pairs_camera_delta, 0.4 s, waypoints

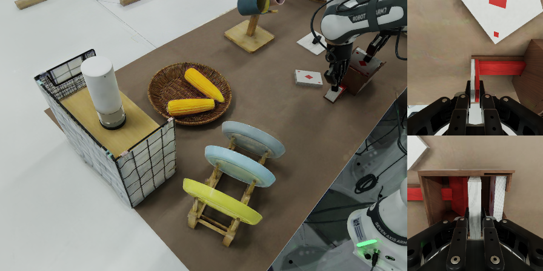R 594 -281 1009, -7 58 81, 72 -53 44, 18. L 459 -169 971, 22 76 62, 71 -56 43, 14. Camera 732, 7 -57 -82

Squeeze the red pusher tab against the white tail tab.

R: position x=-8 y=+10 z=+22 rotation rx=+0.4 ry=-1.1 rz=-0.6 grip=-18 | L: position x=+2 y=+4 z=+2 rotation rx=-1.2 ry=-0.4 rz=-0.8 grip=-14
